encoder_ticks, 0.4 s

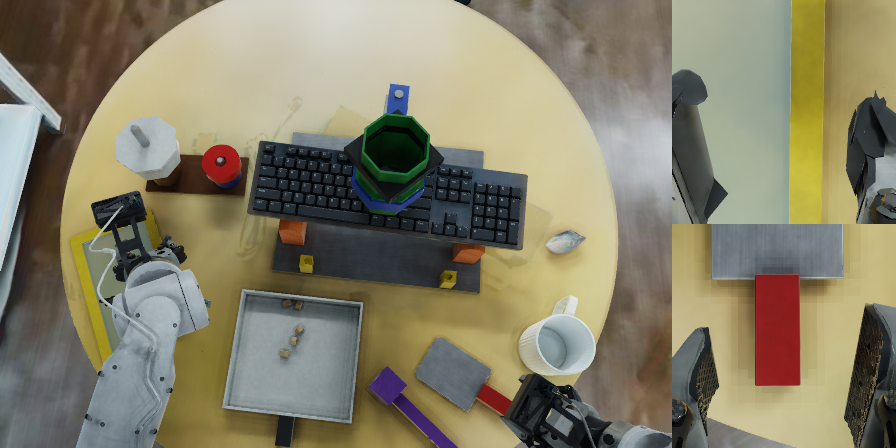R joints -124 -30 99 -122 -54 -37 31, 261 -241 83, 28 57 -77, 90 -43 1, 55. L joints 88 -83 -85 -105 100 36 -67, 408 365 65, 47 46 -75, 53 -83 -17, 52. Camera 221 22 918, 31 5 -95, 16 -99 0
634,1708,3179,659,1435,1625,2401,55,3053,1099,1082,853,3184,2458,1285,52

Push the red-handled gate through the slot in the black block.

721,1677,3060,718,1366,1635,2369,55,3053,1099,1082,853,3184,2458,1285,51
